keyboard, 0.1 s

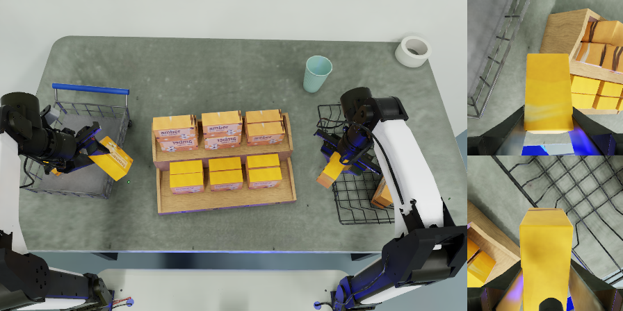R 277 718 320, -1 100 1, 80 1 -61, 33. L -290 676 318, 46 86 23, 78 -51 36, 33. Camera 883, 3 90 43, 100 -3 0

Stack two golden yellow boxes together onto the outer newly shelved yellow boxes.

R> a9 w1 e3 x14 L> d8 f2 s1 k2 q3 l1 x14
